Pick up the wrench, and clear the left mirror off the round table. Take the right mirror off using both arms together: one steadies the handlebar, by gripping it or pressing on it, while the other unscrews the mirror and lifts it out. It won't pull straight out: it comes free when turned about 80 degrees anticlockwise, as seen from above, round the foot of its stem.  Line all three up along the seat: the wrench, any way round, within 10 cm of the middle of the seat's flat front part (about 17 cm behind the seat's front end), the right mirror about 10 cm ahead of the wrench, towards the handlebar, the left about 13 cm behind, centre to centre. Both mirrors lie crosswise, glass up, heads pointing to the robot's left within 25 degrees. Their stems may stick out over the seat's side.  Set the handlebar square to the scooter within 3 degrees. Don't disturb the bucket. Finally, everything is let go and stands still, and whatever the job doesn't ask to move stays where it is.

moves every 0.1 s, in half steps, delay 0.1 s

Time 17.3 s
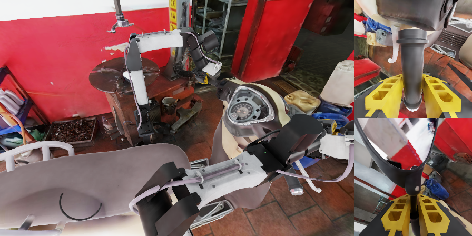C545 R605581331589498545529580448010 L538617441545589504432537436032

R508498520516448499491
R508498520514448501491
R508496522512448500491
R506496523510448500491
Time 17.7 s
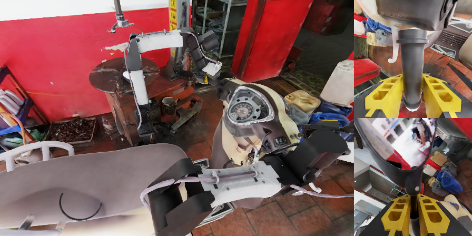C545 R607581333571492570545582464010 L538617441545589504432537436032

R506494523510448500491
R504494523508450500491
R501492525508450500491
R500492522506456499491
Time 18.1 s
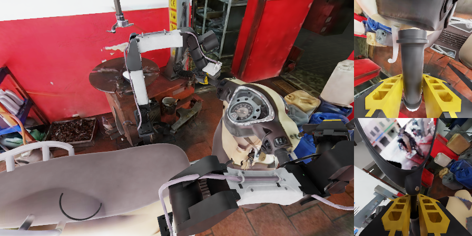C545 R608581336549488587554582481010 L538617441545589504432537436032

R498494520504462499491
R499494518502466498491
R497494518503468496491
R495484513503478494491
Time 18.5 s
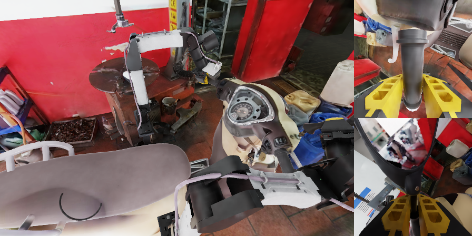C545 R608580338530486594557582494010 L538617441545589504432537436032

R494474509502488492491
R493454505503496486491
R491434502504498480491
R487420502505500474491
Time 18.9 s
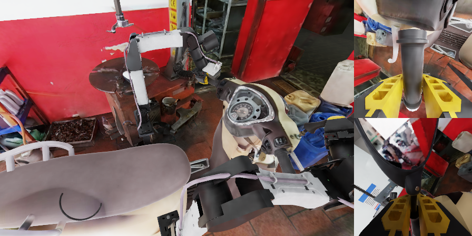C545 R608578338525485596558582498010 L538617441545589504432537436032

R485420501505502472491
R485432501505502474491
R488446500504502478491
R488448500504502478491
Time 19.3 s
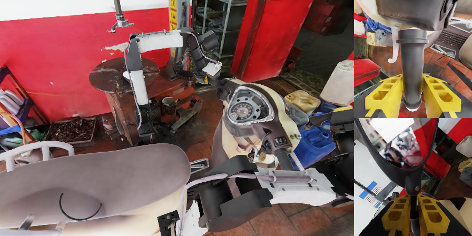C545 R608570338523482596563578499010 L538617441545589504432537436032

R488450500504504480491
R490452500504504480491
R490452500504504480491
R490450500504504480491
